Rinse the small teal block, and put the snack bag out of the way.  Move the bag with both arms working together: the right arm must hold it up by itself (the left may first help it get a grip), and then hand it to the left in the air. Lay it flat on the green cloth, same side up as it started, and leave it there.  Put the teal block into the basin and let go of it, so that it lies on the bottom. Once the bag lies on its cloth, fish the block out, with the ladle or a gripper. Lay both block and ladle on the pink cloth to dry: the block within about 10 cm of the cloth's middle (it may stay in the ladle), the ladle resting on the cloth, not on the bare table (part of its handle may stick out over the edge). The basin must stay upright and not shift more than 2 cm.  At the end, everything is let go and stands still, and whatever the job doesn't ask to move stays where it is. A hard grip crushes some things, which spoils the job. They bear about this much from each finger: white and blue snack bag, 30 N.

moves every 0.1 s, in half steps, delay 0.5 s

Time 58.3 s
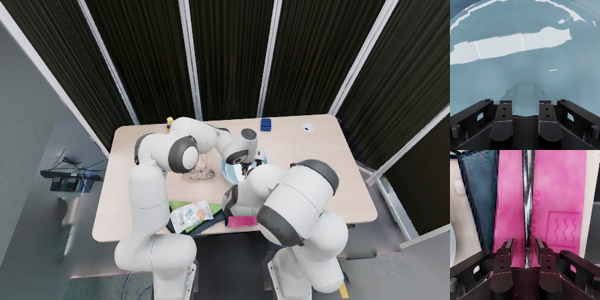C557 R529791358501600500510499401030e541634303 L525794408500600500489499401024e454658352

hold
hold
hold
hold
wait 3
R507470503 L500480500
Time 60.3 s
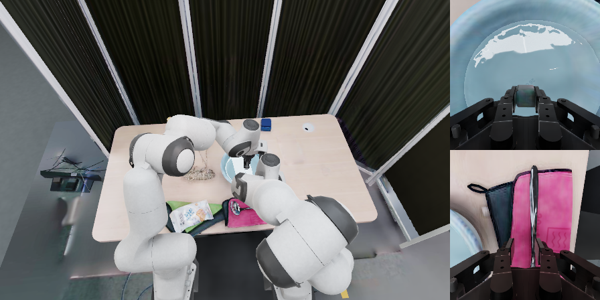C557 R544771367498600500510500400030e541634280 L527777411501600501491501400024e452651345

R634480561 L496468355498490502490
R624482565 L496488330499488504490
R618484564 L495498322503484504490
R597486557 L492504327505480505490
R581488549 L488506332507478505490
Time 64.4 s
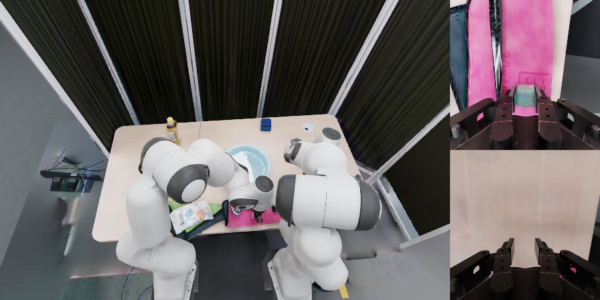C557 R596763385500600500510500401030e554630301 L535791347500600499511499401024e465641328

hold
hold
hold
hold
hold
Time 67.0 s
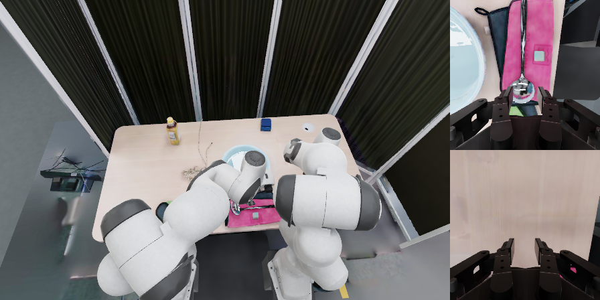C557 R596763385500600500510500401030e554630301 L523755354499600501512501401036e459631275

L491502497
L493502497
L493502497
L493500497
L493500497
L493500497
L493500497
L494500499
L494500499
L494500499
L496500499
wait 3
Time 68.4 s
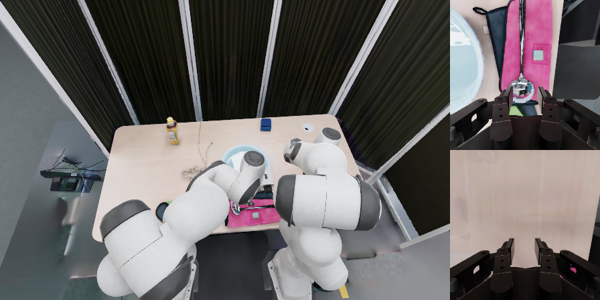C557 R596763385500600500510500401030e554630301 L523755353500600500511500401036e459631274

hold
hold
hold
hold
hold
hold
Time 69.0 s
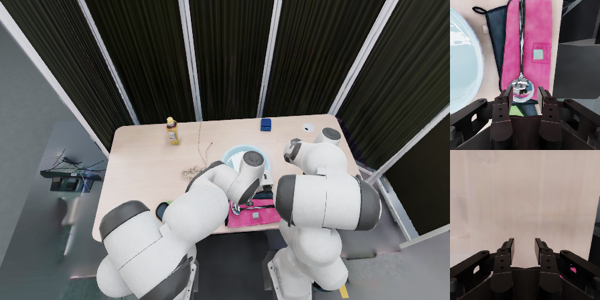C557 R596763385500600500510500401030e554630301 L522755353500600500511500401036e459631274

hold
hold
hold
hold
hold
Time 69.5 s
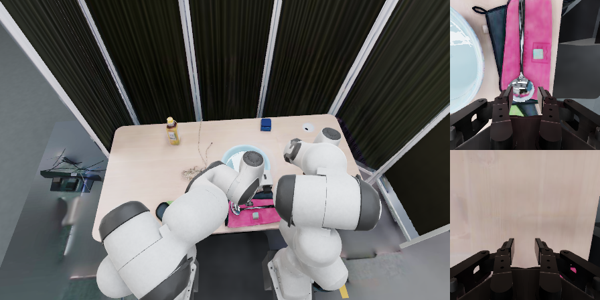C557 R596763385500600500510500401030e554630301 L522755353500600500510500401036e459631274

done
